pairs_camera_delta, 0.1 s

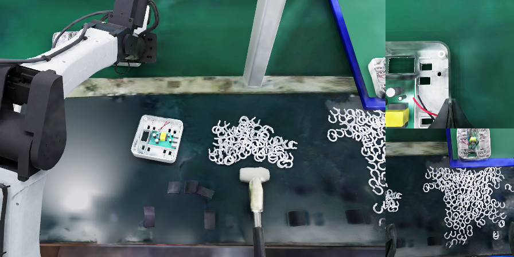R 379 -56 466, 4 -4 100, 100 1 -4, 98. L -129 -196 861, 5 -16 99, 100 7 -4, 2. Camera 712, -2 -43 -90

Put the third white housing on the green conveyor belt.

R: position x=+0 y=+0 z=+0 | L: position x=+0 y=+3 z=+1 rotation rx=-0.6 ry=+0.0 rz=+0.0 grip=+16
